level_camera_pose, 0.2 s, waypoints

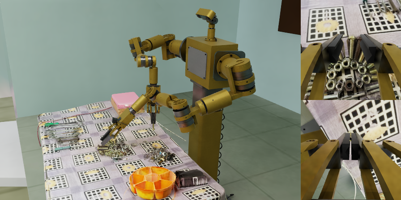R 18 796 1804, 0 100 0, -100 0 10, 3. L -256 815 1578, -69 71 -14, -20 0 98, 34. Camera 867, 0 34 94, 100 0 0
R505699701500600500400500510003 L436704644431571486480500598034

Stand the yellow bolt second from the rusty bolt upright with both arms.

R505699701500600500400500510000 L436704645431571487480499598000
